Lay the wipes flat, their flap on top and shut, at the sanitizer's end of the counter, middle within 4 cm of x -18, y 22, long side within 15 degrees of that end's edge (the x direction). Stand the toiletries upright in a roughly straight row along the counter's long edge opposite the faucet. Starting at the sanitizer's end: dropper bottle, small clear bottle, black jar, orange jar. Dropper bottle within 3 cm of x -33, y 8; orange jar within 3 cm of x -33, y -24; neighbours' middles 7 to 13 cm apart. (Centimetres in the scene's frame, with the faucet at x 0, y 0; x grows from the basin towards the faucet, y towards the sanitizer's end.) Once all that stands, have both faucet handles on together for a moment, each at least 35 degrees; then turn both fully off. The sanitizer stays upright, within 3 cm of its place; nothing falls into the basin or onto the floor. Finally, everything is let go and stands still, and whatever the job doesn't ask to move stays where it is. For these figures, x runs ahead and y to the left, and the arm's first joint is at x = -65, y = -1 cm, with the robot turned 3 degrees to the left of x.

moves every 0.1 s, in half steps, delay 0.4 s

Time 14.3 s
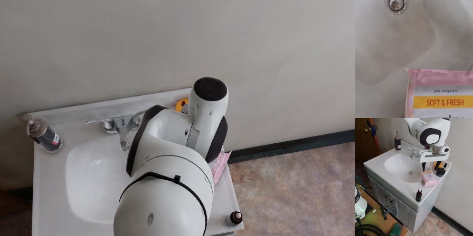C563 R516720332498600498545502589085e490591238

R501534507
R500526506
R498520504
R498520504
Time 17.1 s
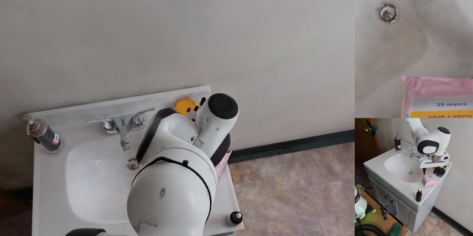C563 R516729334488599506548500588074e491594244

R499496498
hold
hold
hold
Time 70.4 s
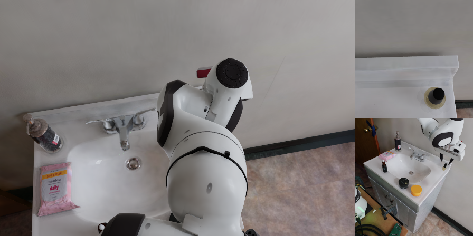C563 R525712369495595532599501514059e503599248

hold
hold
hold
hold
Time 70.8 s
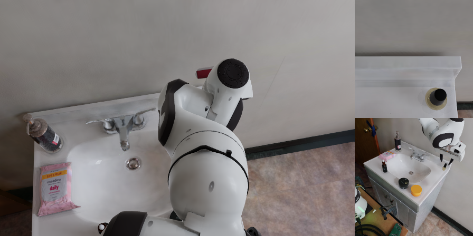C563 R524712369494595532599501517059e503600249

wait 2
R498518510
R494538524
R492560536
R491578550
R494584553
R498586552
R501578547503502495500
R504568541503502495500
R504558539503504495500
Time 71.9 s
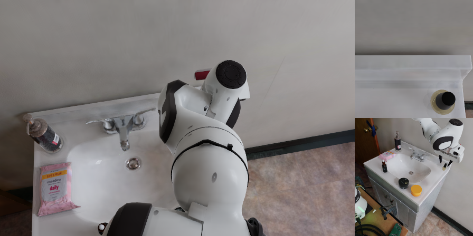C563 R523719371492595530598502518059e505603253

R505550536503504495500
R505536527503504495500
R506524522505504493500
R507514518505504493500
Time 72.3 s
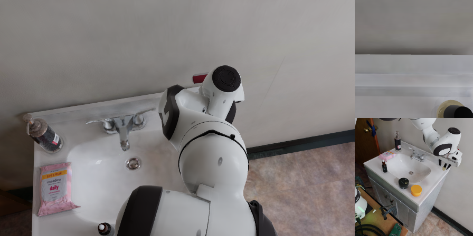C563 R522729375492595530598503518059e507610259

R508508515503502495500
R506506513503502495500
R505506512503502495500e486506512
R505508509503502495500e488506511
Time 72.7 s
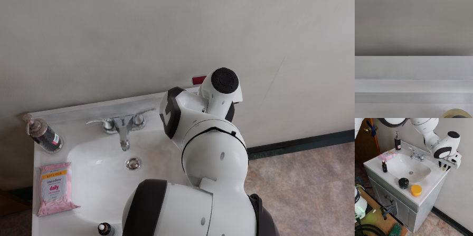C563 R522734378491595530598503518059e508613262

R501508507
R498504504500502500460
R501500502500502500460
R503498500500502500460
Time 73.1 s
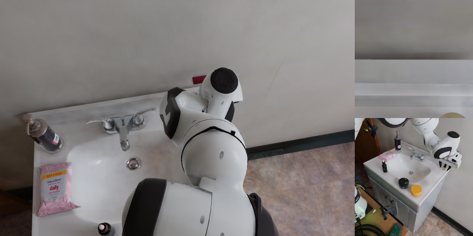C563 R523734379494595532598501518059e508614263

R502498499500500500468
R499498498500500500468
R499498498500500500469
R498474486
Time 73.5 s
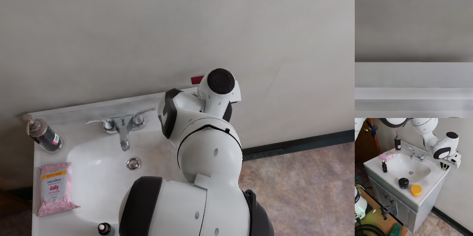C563 R522735379495595532599500517033e507615264

R499452472
R502430466
R503416460
R501434459
R497456460495498504490
R494478463495498504490
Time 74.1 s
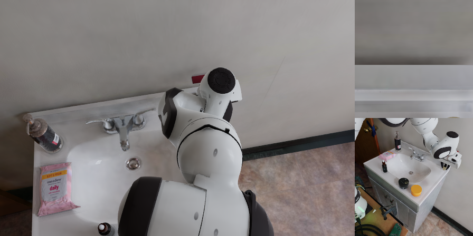C563 R523732380495594533599499516032e506613263

R492492467495498504490
R491496471495496504490
R490494474495496504490
R493492477497496503490
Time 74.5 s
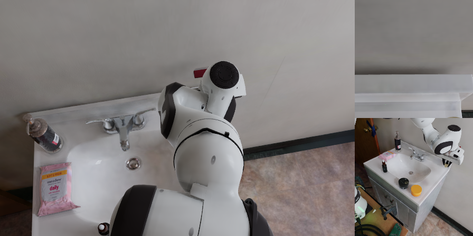C563 R524724379496594534599498515032e505609259

R495490483
R496492490
R499496496
hold
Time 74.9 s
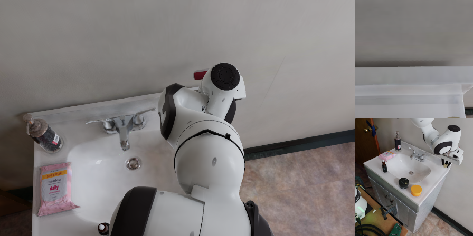C563 R524725377495594533599500516032e505608258

R500504503
R501504504
R501504504
R501504504
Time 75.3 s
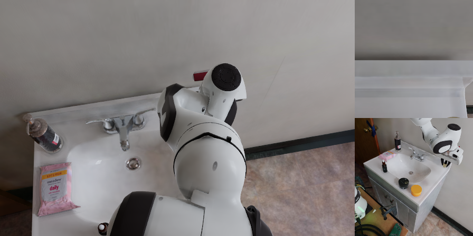C563 R523723374494595532599500517032e505606256

R501502504
R501502504
R501502504
R501502504
R487502479500490500490
R475502453500478500490
R452500406500458500490
R439494367502444499490
R432486337503432497490
R428482321503426495490
R430482314502424493490
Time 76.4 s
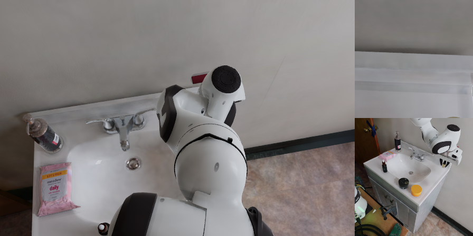C563 R520725372491595531597501524032e506605255

R429486310501424492490
R429488310501428492490
R430488311501430492490
R435488313502432490490
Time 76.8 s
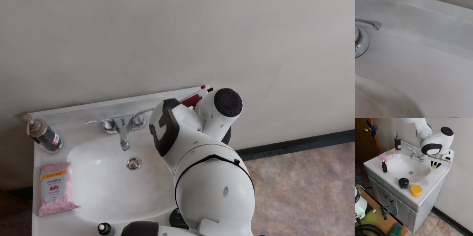C563 R508725350477594526580503559032e505597243

R436488314502430490490
R439488317504428489490
R438488320504426489490
R437490324504424489490
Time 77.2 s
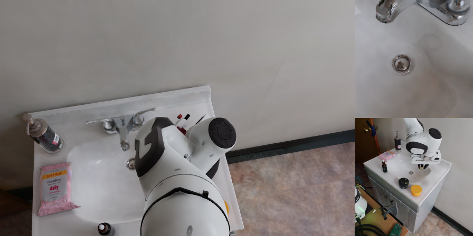C563 R496725327468593518556503583032e496589232

R436490327505422490490
R450504355506434492490
R464516386506448492490
R483526429506468495490
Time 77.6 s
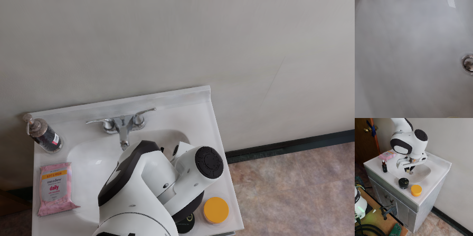C563 R485726301464593505521502598032e480585219

R494532463503484497490
R504534489504494499490
R504536502
R501530507
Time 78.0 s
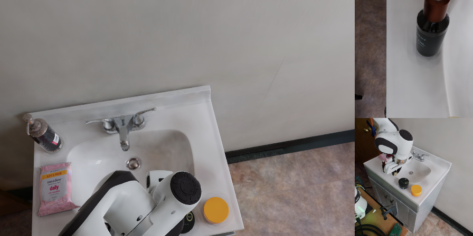C563 R476729280467594494488502599032e468585207

R497520508
R497512508
R498506513
R498502513
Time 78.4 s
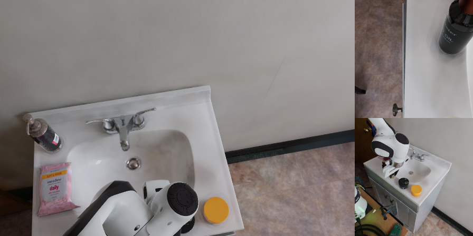C563 R476733276468594494483501599032e469585207

R499500514
R496500511
R497500508
R497500505500500500527
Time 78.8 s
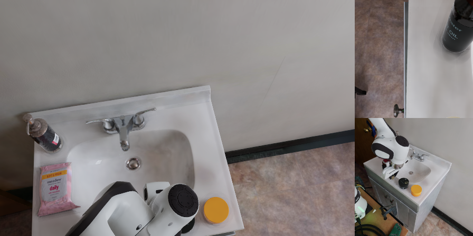C563 R476735275467594494483501599032e471585210

R500500503500500500527
R501500502500502500521
hold
hold
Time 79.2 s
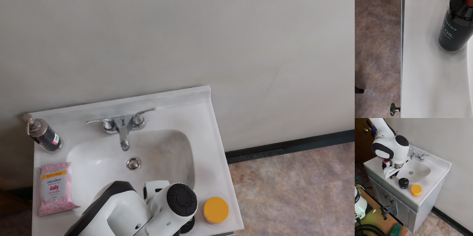C563 R475735277468595495483500598037e471585210

hold
hold
hold
hold
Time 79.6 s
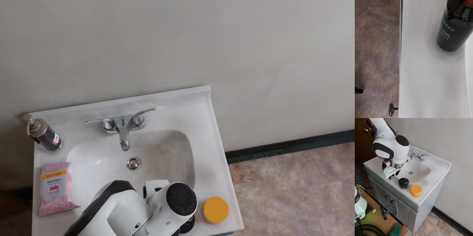C563 R475735277468595495483500599057e472585211

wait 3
R509480498
R518458500
R541420504
R562388507
R569374530499508496500
R571374547498518491500
R543410592496542490500
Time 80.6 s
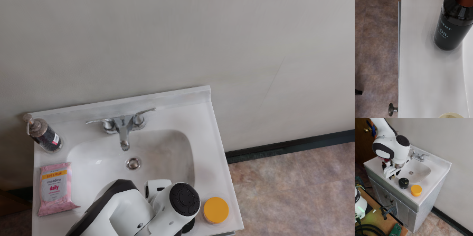C563 R477732278466594495484499599057e470585207

R517444632494564490500
R496474660489578491500
R485494680489584491500
R483504690489588494460
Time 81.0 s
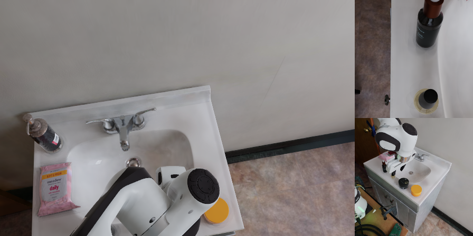C563 R485717284467594499491498600057e466586200

R483508687492586497460
R488508644496564501460
R487506649504564507476
R489504658508566509493
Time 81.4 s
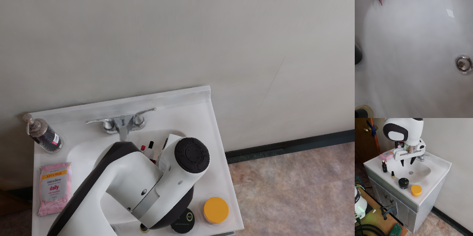C563 R484711310477597510536499593043e470585209

R491502627507550508500
R483502642515556514500
R484500655519562515500
R484500628516550512500
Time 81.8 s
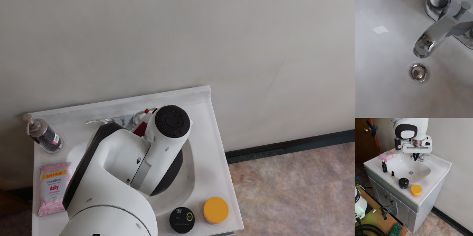C563 R483711329482597517564498577000e480586222

R478504636519554515500
R481502649522562516500
R485506635519556513500
R485512611515546511500
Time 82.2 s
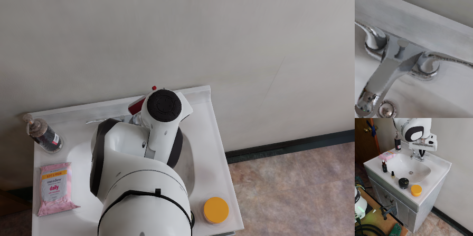C563 R481711351486594531586496550000e493590235

R493518578510528505500
R499518554506514500500
R505524536504506499500
R507530526
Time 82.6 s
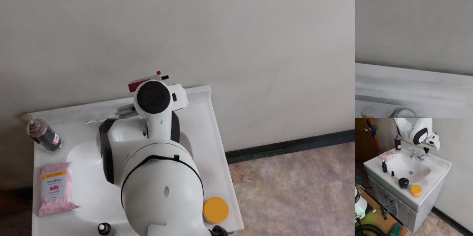C563 R478712367489590543597499526000e496596245

R507538518
R505544514
R503530513
R503514513
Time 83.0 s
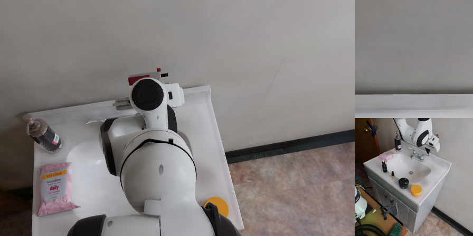C563 R477717374491589546599502516000e494601253

R503500513
R504492510
R505490509
R504490507
